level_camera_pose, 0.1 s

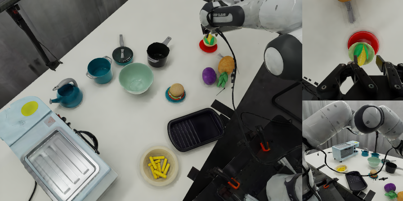R 321 793 794, 8 98 16, -98 10 -14, 47. Camera 890, 0 89 45, 100 0 0
R580698448508598516402510486047

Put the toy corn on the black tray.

R580700451507599515401509488047
